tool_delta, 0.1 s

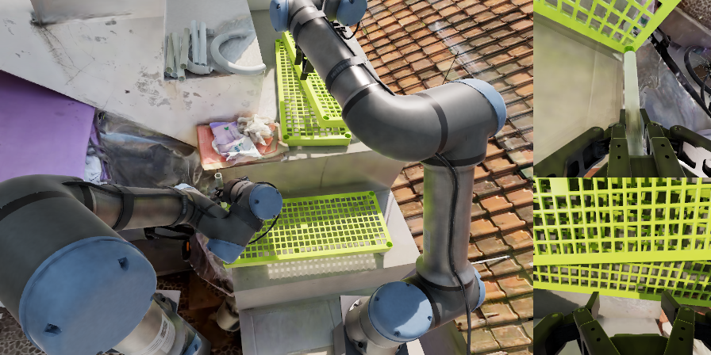R 108 630 856, -15 99 -3, 17 0 -99, 75. L -140 806 518, -45 69 56, -78 0 -63, 19. Camera 1019, 0 82 57, 100 0 0

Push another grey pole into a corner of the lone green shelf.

R500500500500500500500 L503500502500500500482
